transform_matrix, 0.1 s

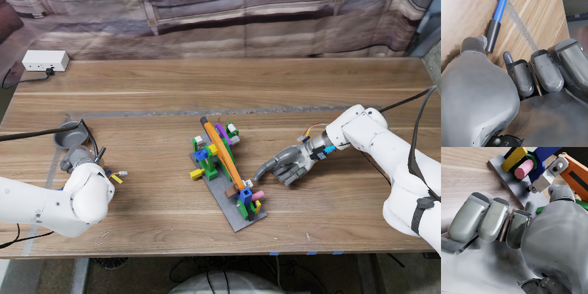R 502 -87 62, -60 80 -2, -15 -8 99, 32, tips -44 -140 236, -41 -183 236, -14 -141 137, 7 -140 130, 21 -146 122. L 508 415 36, -15 72 -67, 98 20 0, 34, tips -61 148 220, -61 192 220, -25 149 131, -6 151 126, 10 156 118. Camera 37 28 877, 57 -1 -82, -3 -100 0
right matrix: -0.785 -0.146 -0.602 0.502 -0.597 -0.082 0.798 -0.087 -0.166 0.986 -0.022 0.062; gripper: 0.032; thumb: -0.044 -0.140 0.236; index: -0.041 -0.183 0.236; middle: -0.014 -0.141 0.137; ring: 0.007 -0.140 0.130; little: 0.021 -0.146 0.122
left matrix: -0.138 0.980 -0.146 0.508 0.659 0.201 0.725 0.415 0.740 0.004 -0.673 0.036; gripper: 0.034; thumb: -0.061 0.148 0.220; index: -0.061 0.192 0.220; middle: -0.025 0.149 0.131; ring: -0.006 0.151 0.126; little: 0.010 0.156 0.118

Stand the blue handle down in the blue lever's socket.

right matrix: -0.785 -0.147 -0.602 0.503 -0.597 -0.078 0.798 -0.089 -0.164 0.986 -0.027 0.062; gripper: 0.034; thumb: -0.043 -0.140 0.236
left matrix: -0.138 0.979 -0.148 0.506 0.659 0.202 0.724 0.418 0.739 0.003 -0.673 0.030; gripper: 0.036
